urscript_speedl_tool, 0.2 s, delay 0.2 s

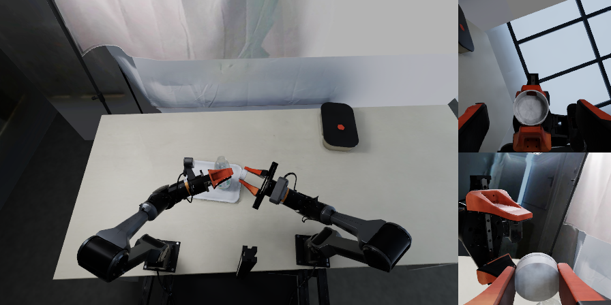R 53 722 343, -90 -16 41, 44 -30 85, 38. L -9 717 347, 94 -6 34, 6 -95 -31, 78. Camera 1020, 0 86 51, 100 0 0

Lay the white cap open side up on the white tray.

speedl(in_tool([0.000, 0.000, 0.000, 0.00, 0.00, 0.00]), a=5) # right
rq_move(255) # right
speedl(in_tool([-0.032, -0.002, 0.083, 0.01, 0.01, 0.00]), a=5) # left
rq_move(102) # left
